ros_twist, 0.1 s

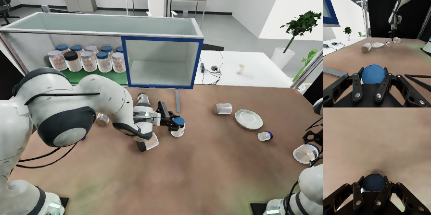R 332 -865 30, -19 19 -96, -87 -48 8, 69. L 457 -94 107, 23 -90 -37, -97 -24 -1, 69. Camera -144 34 822, 71 -1 -71, 2 -100 3

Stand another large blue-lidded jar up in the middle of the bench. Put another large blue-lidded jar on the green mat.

right_twist: {linear: {x: 0.007, y: 0.024, z: 0.114}, angular: {x: -0.29, y: -0.15, z: 0.04}}
right_gripper: {position: 0.056}
left_twist: {linear: {x: 0.013, y: 0.073, z: 0.096}, angular: {x: -0.04, y: 0.08, z: 0.07}}
left_gripper: {position: 0.056}
